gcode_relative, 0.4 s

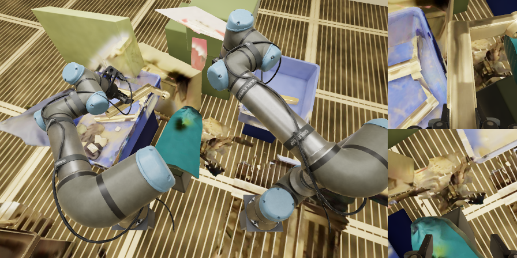R 458 -114 376, 8 3 -100, -73 -67 -8, 68. L 464 322 266, 32 -35 -88, -64 -76 6, 29. Camera -159 -5 1082, 49 2 -87, 1 -100 -2

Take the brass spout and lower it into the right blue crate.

T1 G91 G1 X20.7 Y75.1 Z-18.1 A3.4 B6.6 C-11.8 S63.3
T2 G91 G1 X-12.2 Y-107.0 Z5.2 A-0.7 B-3.3 C-11.7 S0.1
